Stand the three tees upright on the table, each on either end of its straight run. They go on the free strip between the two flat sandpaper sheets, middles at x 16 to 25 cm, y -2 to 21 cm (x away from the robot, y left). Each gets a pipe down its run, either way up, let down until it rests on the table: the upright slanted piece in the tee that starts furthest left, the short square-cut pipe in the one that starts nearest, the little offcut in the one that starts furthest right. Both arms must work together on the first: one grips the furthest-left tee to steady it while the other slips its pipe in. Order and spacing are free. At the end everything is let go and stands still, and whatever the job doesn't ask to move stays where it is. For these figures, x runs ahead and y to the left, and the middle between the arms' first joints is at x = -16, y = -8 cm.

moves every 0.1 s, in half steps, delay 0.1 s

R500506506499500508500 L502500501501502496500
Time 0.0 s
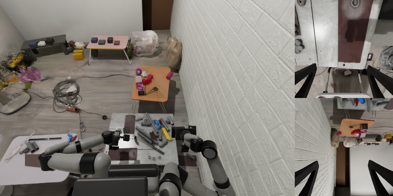C551 R546694349499560580400502498089e583709256 L436761348501600498503497400089e383672295

R500514513499500516500 L506502506503504491500
R501532528495498539500 L510504508508506482500
R499544540493496557500e485554505 L510504508511510474500
R499556551492498571500e480564508 L511506506511510468500e495468465
R497550558495498581500 L509508510511506463500e500470468
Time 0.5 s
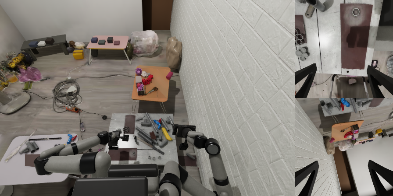C551 R545703356477562575405469496089e582715256 L439762349516599503497504400089e381670291

R497556564492502584500 L504508518512500460500
R502562568489506585500 L507506523513498456500
R494560572489510581500 L510514518507492449490
R491562575486514578500 L515516518503486444490
R480560576483520568500e495528532 L521518524500482439472
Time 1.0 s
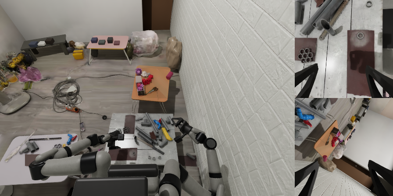C551 R542720373440536572453412505089e579724259 L444763353555583512503513401081e380669286

R475560578479524560500e493528538 L527522526498480434478
R465548575477526547486 L536526530496480427478
R462546572477528536486 L546524531497480423491
R459536556478524522493 L550530526500488432495
R458524542481520512500 L556530522504494440500
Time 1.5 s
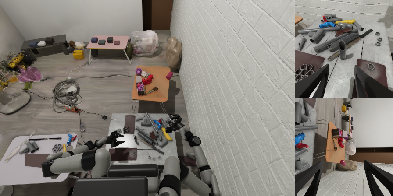C551 R534737392444526579501405531074e579729268 L450768361589538526527503404044e380688292

R464516536482518504500 L552522516504498463500
R464518532480516502500 L545518509503500486500
R457520532477520498487 L525504507
R448524535472522495487 L504500508
R438520531469520491492 L494502506
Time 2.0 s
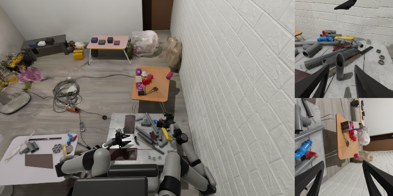C551 R523747400458542580510414551065e576731279 L461771364595516527528498404044e384706295

R441514535467522486500 L494502504
R436514531464520481500 L494502504
R438518531464520477500 L496502505
R434524526459518473486 L497500503
R423526522455516472486
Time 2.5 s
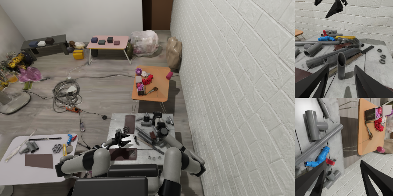C551 R507758405482575564509437577057e566729303 L460771364595516528528499404044e384706295

R423520520459512471493
R427518515463510472500
R432526506464506475500
R434536500466502477500
R445542500472498482500
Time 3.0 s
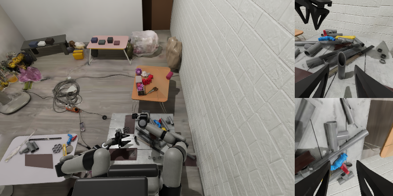C551 R491769406510595530504469595046e545717329 L460772364595516528528499404044e384706295

R452548498477496486500e419472531
R471546498486496493500e447482518
R484534503
R492516506
R499512497
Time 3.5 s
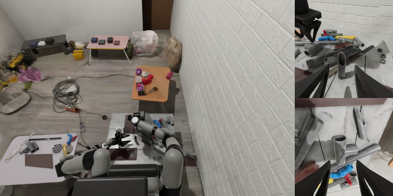C551 R484778407518597518501481598046e530713335 L460772364595516528528499404044e384706295

R495508496
R496504499
R496504499
R496504499
R499504497
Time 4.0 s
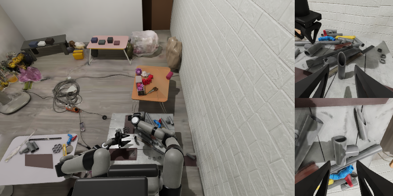C551 R484779407518597518501482598046e530713335 L460772364595516528528499404044e384706295

hold
hold
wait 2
R496514501 L511506506
R492528499 L522512510
R492550499498502499500 L540516514
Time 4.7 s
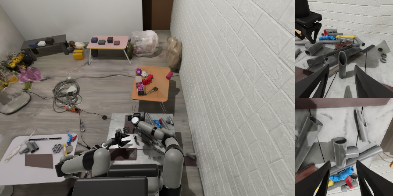C551 R484781407518597518501482598046e529714335 L460772365594517528529500404044e385706295

R491562501 L553518512501502498500
R494550504 L545516509
R493536502 L533514507
R494518504 L522510503
R496510505 L512510502
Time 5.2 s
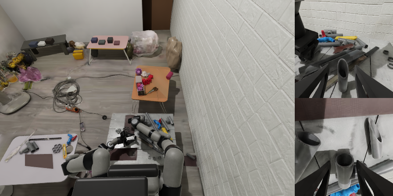C551 R483793407518597516502483599046e523719333 L469775368595516528528501404044e389712298

R499506504 L509506499
L504504499
R501498503 L503504499
hold
R500498500502500501473 L501502498498500499466
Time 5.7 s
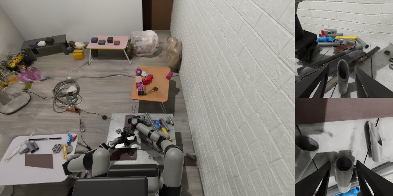C551 R482794408518597516502483599046e521719333 L470776368595516528528501404044e389713298

R500500500502500501473 L501504498498500499466
R500500500500500500485 L503502499498500499480
R500500500500500500490 L501502498498500499490
R502498501500500500490 L501502496498500499490
R502498501500500500490 L501502498500500500490
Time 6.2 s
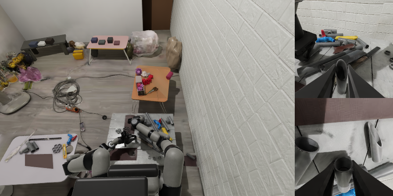C551 R482794408517597517502483598030e522719333 L471776369595516528528500404021e389714298

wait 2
R498492499 L500498500
R501488498 L500494500
R491466490494496504490 L500484500
R490446486490494509490 L499472502
R462426476486480533490 L490454499497500501490
R439422464482468553490 L479444499492500504490
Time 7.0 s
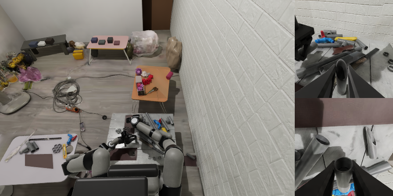C551 R477786405508599513497487599030e527719333 L471774368595517527528498404021e388711298

R436440452483468566490 L461438495487498508490
R434462439486474571490 L452438492483498511490
R431484423486482576490e547576432 L446440485483500513490
R428486420487488580490e526584420 L443442487483500513490
R431490423484496581490 L445442487483500513490
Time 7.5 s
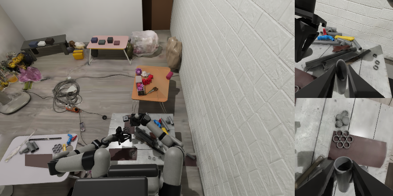C551 R457769392446584498479489597030e540729323 L461761365592528526531486406021e381692294

R432496421482502583490 L444442489483500513490
R430510416474504582490 L447440501486500510490
R432518417468506580490 L447440511490500509490
R448532444472506556490 L461454533501504503490
R469548466480506533490 L475462555511506493490
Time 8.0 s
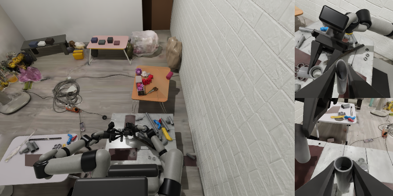C551 R442771373405529489487496599029e536748301 L446750364589541521533475409021e379675289

R488532492490504516490 L490492554512504489490
R495514502497502508490 L505512540512504489490
R499506504 L510524518507504492490
R501506503 L507522505
R501504503 L506508502
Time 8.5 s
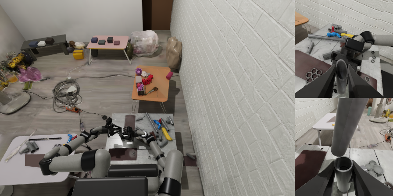C551 R439777370402518489489501599029e531751297 L444752374591534522530478407021e380681293

R501504503 L501500504
R501504503 L502494505
R501504503 L503492503
R501504503 L503492503
R501504503 L503492503
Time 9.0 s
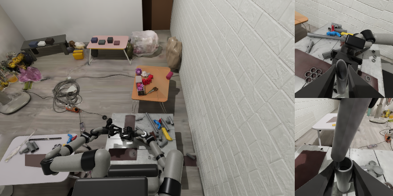C551 R439777370402518489489501599030e530751297 L444753374591534522530479407021e380683294

R502504501 L501494503
L499496502
hold
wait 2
L497506503501498498490
L495512507
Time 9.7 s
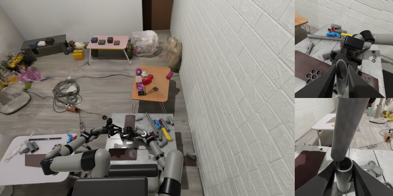C551 R439777371402517489489501599030e530751297 L444753374592534522529480407021e380683294

L497516503
L501518498
L501514498
L501512498
L502508501
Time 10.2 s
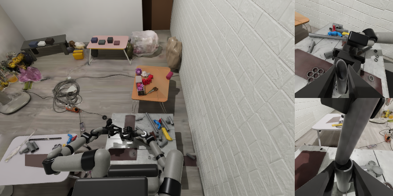C551 R439777371402517489489501599030e530751297 L443755375592533522530480407021e380686295

L503510503
L501512503
L501514503
L498516499498498499490
L496516499501498498490
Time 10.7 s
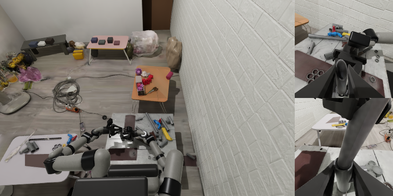C551 R439777371402517489489501599030e530751297 L444757376592532522529480406021e381688295

L494514494511498493490
L493514489520498492490
L492522487520498490490
L492526487520498490490
L491536488515498493490
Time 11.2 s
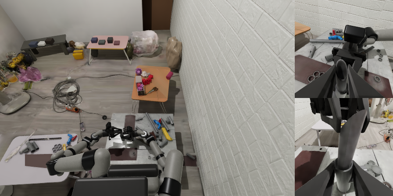C551 R439777371402517490490501599030e530751297 L443760374594523525528492404021e381693295

L493540489513498494490
L496540494508498496490
L497540497
L498528499
L498520499
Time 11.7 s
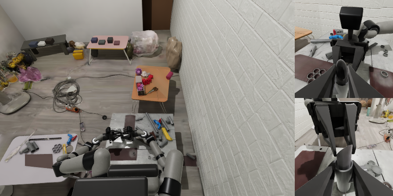C551 R439777371402517490490501599030e530751297 L442768372595517528528499404021e383703295

L498510499
L498506499
hold
hold
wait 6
L498498499501500498514
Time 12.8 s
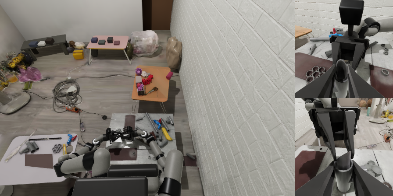C551 R439777371402517490489501599030e530751297 L442770372595517528528499404021e383705295

L500496500501500498514
L500498500500500500511
hold
R500496500500500500524 L502496501
R500494500500500500524 L502496501
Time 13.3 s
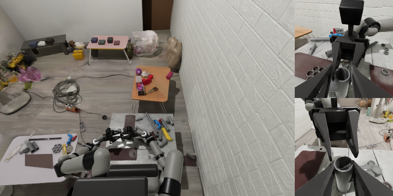C551 R439777371402517490489501599032e530751297 L442770372595517528528499404033e383705295

R506490500500500500517
R510488501
R537476504499500497500
R559462508
R559474508508496465500
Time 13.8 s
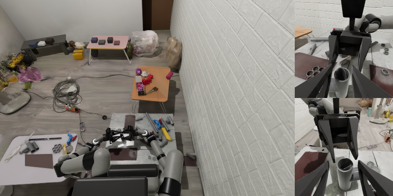C551 R443772371402518489489501599052e533749298 L442770372595517528528499404033e383705295

R544496501515492433500
R534494506528486421500
R541498521532486420500
R546500527536484421500
R551502529537482424500
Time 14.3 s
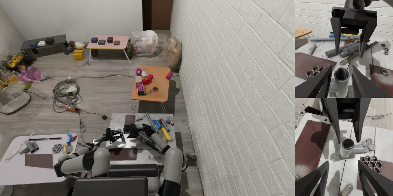C551 R453772371431571488477494597052e547738309 L442770372595517528528499404033e383705295

R560500536540478427500 L498492499
R566498542544476429500 L496486499
R582502550546472429500 L480468495
R588500552545468433500 L465452490
R603494563545460437495 L509452493507524522500
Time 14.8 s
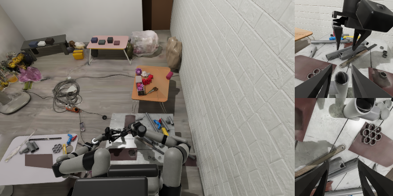C551 R467774378488599511447484583052e551717325 L440765371595515528528499404033e383702295

R613492565544454441495 L561458496518550540500
R632492571539448448500 L608468506527562543500
R642492573535444455500 L626488510530562542500
R651488572526444462500 L630504509531560545500
R649490565515444469500 L633506508533560545500
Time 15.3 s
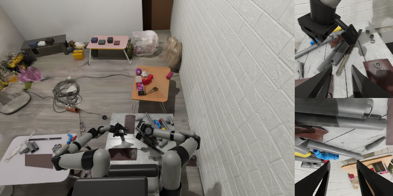C551 R495774392516587547410493543047e561698327 L458760370588547492482518403033e385695303

R642486560504448476500 L633504508535560544513
R636488554499450478500e540454470 L631508506536560542513
R625488548491452482500e528472480 L630510503539560541508
R620494540486454485500 L625510506539558541500
R608506523479460486500 L616514509541558542500
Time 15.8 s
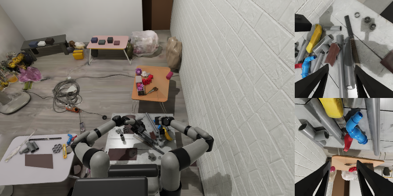C551 R527772406507585553401511495047e571685321 L490764371551582475427526437046e403699322

R596506523477464488500 L613516510541558540500
R571506527482472490500 L609520504540560537500
R540518518486476493500e476524526 L606524501540562537500
R513532507490484499500e483532517 L585542500534552531500
R504542499494496500500 L568554500528542523500
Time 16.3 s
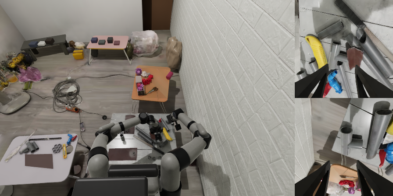C551 R549774411504591540408519467047e568684324 L516770372509599492401508489046e432699336

R499534491 L534552501514522513500
R494514498 L508544501503506503500
L497526501
L496514501
L498506499
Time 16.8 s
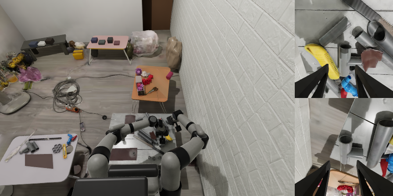C551 R550780409504593537408518466047e566688325 L523779373501600501400501503046e445701337

L497506501
L497506501
L497506501
L496506501
hold
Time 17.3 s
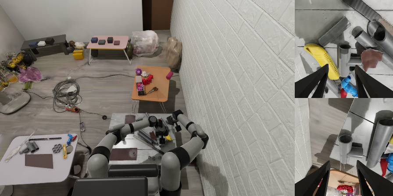C551 R550780409504593537408518465047e566688326 L523779373501600501400501504046e445701337

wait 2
R500514500 L496516499
R501528498 L495532496
R501550498499502502500 L494552494499498502500
R501570492 L496562492
R501564490 L505550493
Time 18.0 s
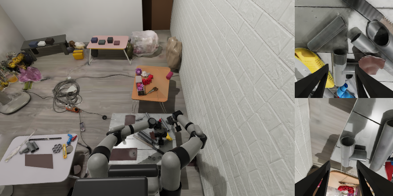C551 R551785411505592538408519466047e565690327 L520788373500600501400500502046e445703337

R498546493 L506536494
R498526499 L507518498
R497516501 L505510498
R498510499 L504504499
R498508495
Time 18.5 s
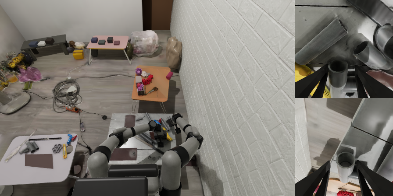C551 R552793411504593538408518466047e562696328 L520795372500600501400500502046e448707335

R498508495e492490506
R498506495e489488507
R497502497499500502472 L502498501498500499473
R496500501499500502472 L502498501498500499473
R499502497500500500484 L502498501500500500485
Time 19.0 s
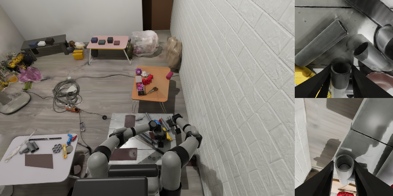C551 R552794410504593537407518466032e561695329 L521795372500600500400499503032e449707335

R499504497500500500489 L502500501500500500490
R501504496500500500489 L502498501500500500490
R501502498500500500489 L502498501500500500490
hold
hold
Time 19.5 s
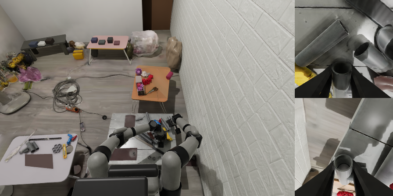C551 R551794410504593538408517466030e561695329 L521795372500600500400500503030e449707335

hold
L500494500
L500488500
R500492500 L490460503495500496490
R497484501 L484434503490500492490
R486460491498504506490 L440412521476494477490
R474436484498508512490 L405404524462492463490
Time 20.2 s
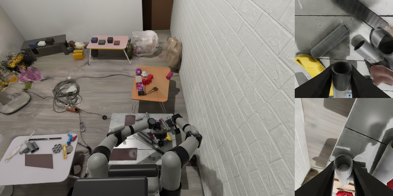C551 R548793409502593537407515466030e561693328 L521785370507599492400507504030e443704336

R471428473493520519490 L368416532458482458490
R465436460489530526490 L362428524458476458490
R451450451485532531490 L362438513459468458490
R449458451483534530490 L359444510463462462490
R446462454481536531490 L359452504464458462490
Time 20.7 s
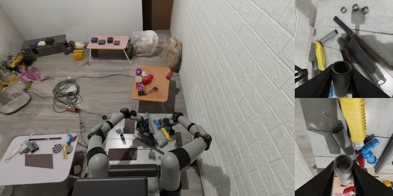C551 R536780399487595528401490487030e570685322 L492763374548580463412542477030e418698332

R439464456482536534490 L358458499464454464490
R433468455479538535490 L358466493463448466490
R427474449472540537490e524508473 L356472488463444466490
R420478449468542538490e524518474 L359486474461440467490
R413482446465544541490 L367490468459436467490
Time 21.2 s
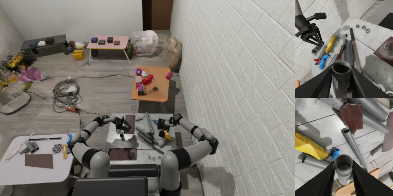C551 R516771387463591516413460527030e575683317 L458752375586545475452552429030e396695318

R406486442458546542490 L376504467457436464490
R399486444453546545490 L380514469457434464490
R393488448450546546490 L391538460456436463490
R391490449446544547490e501562490 L403554456454438461490
R389494453443544548490e497578490 L423582460459448465490
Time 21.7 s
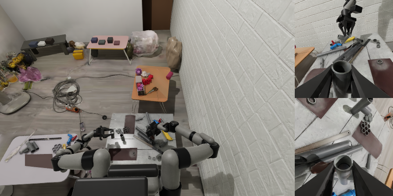C551 R492767374433574504454455577030e577690314 L427754368597511521518525405029e384695299

R387500452442542550490 L444606461466458469490
R392512456442542550490 L473592476479476480490
R394518463442540552490 L492570487491490490490
R422536475455530537490 L500536500
R453554488471522524490 L499520504
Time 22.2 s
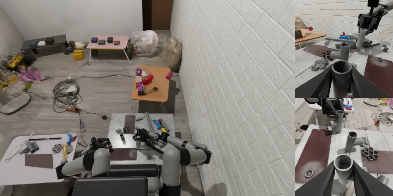C551 R465769363409540503500493600030e573710311 L417774362590500544544499410029e385709292

R481542500487512512490e479558480 L500514500
R495524507498504506490e488536485 L498510499
R497510501 L500504500
R499504504
R502502507 L499504497
